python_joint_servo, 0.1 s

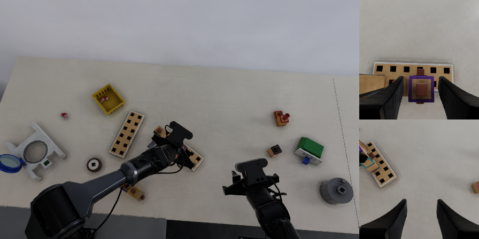R joints 23 56 -28 -6 28 9, 238 -227 160, 59 17 -79, 28 -96 0, 44. L joints -47 108 -71 16 27 -25, 324 -28 106, 42 -29 -86, -58 -81 -1, 49. Camera 71 -36 966, 39 2 -92, 6 -100 0
right.servo_j([0.398, 0.982, -0.490, -0.106, 0.490, 0.156])
right.gripper.move(0.044)
left.servo_j([-0.820, 1.891, -1.231, 0.279, 0.478, -0.434])
left.gripper.move(0.049)

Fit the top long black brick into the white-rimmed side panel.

right.gripper.move(0.045)
left.servo_j([-0.822, 1.885, -1.227, 0.277, 0.482, -0.433])
left.gripper.move(0.050)
